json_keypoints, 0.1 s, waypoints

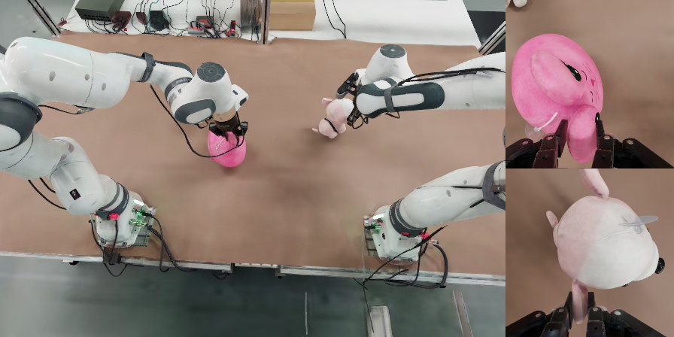R 373 -366 171, -1 -3 -100, 81 -59 1, 15. L 244 104 206, 3 -11 -99, 4 -99 11, 32. Camera -265 7 1064, 41 2 -91, 6 -100 1
{"right": {"points": [373.2, -362.9, 291.0, 358.4, -355.7, 170.8, 386.8, -376.4, 171.2]}, "left": {"points": [240.3, 117.3, 325.7, 245.0, 78.8, 209.3, 242.8, 130.1, 203.7]}}

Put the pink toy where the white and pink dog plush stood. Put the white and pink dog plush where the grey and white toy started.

{"right": {"points": [375.1, -377.3, 299.2, 367.7, -371.1, 179.2, 383.2, -383.7, 179.3]}, "left": {"points": [241.5, 104.3, 330.6, 241.2, 80.0, 212.7, 241.4, 100.6, 210.2]}}
